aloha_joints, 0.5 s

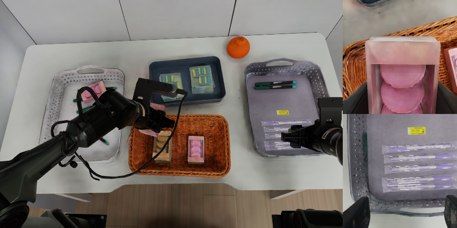R joints -2 52 -35 0 48 0, 218 -313 203, 46 -3 -89, -5 -100 0, 64. L joints -39 89 -61 5 47 -23, 282 86 181, 27 -19 -94, -34 -94 10, 50. Camera -2 1 864, 40 4 -92, -3 -100 -6
[-0.672, 1.550, -1.073, 0.092, 0.813, -0.408, 0.50, -0.029, 0.914, -0.611, -0.008, 0.843, 0.001, 0.64]

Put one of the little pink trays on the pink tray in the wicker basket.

[-0.864, 1.680, -1.182, 0.154, 0.854, -0.685, 0.43, -0.029, 0.914, -0.611, -0.008, 0.843, 0.001, 0.65]
